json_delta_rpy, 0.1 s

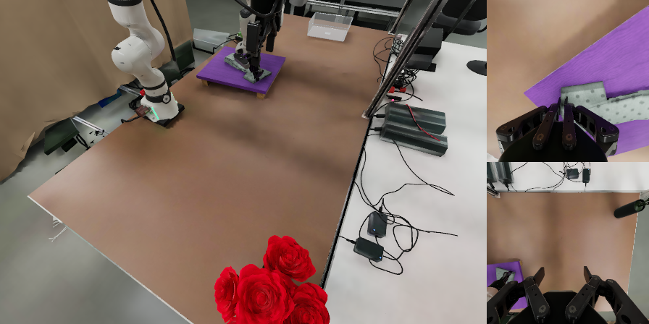R 582 -573 489, -1 -2 -100, 0 -100 2, 90. L 341 -105 101, 9 18 -98, -88 47 0, 12. Camera 816 -1091 779, -30 50 -81, 87 49 -2

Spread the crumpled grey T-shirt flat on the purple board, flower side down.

{"left": {"position": {"x": -0.2, "y": -0.2, "z": 6.4}, "grip": 0.00}}
